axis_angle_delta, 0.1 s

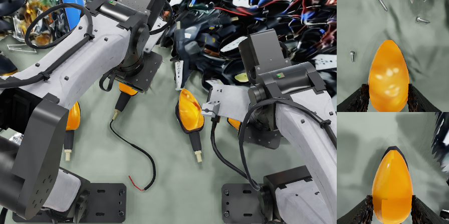R 140 -147 41, -1 -1 -100, 97 -25 0, 40. L 230 78 39, 0 0 -100, -43 -90 0, 40. Camera -10 2 882, 20 1 -98, 0 -100 -1

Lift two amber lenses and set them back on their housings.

right position: -0.1 0.1 0.0; rotation: 0.41 0.79 -0.46 0.4; gripper: 3.5
left position: 0.0 0.0 0.0; rotation: -0.52 0.09 -0.85 0.2; gripper: 3.5
